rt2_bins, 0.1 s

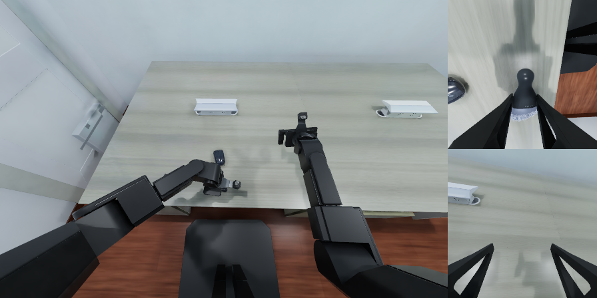R 611 -278 172, 84 -11 -53, -2 -99 16, 99. L 391 67 44, -1 -3 -100, -99 15 1, 40. Base. Camera 219 27 679, 51 0 -86, 0 -100 0

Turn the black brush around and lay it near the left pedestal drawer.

0 128 128 128 128 128 128 3 133 139 126 128 127 90 255 128 128 128
